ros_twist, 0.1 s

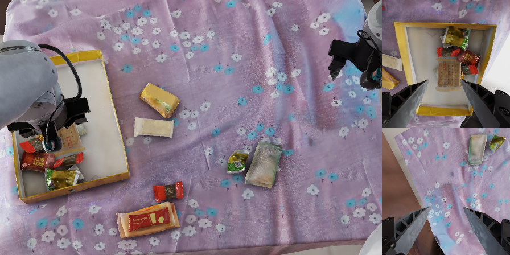R 294 -444 157, 0 0 -100, 71 71 0, 65. L 486 107 108, 17 2 -98, 14 99 5, 65. Camera 100 2 825, 34 -17 -93, -44 -90 0

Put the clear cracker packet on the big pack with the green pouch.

right_twist: {linear: {x: 0.000, y: 0.000, z: 0.000}, angular: {x: 0.00, y: 0.00, z: 0.00}}
right_gripper: {position: 0.065}
left_twist: {linear: {x: 0.026, y: 0.017, z: -0.006}, angular: {x: 0.00, y: 0.00, z: 0.00}}
left_gripper: {position: 0.066}
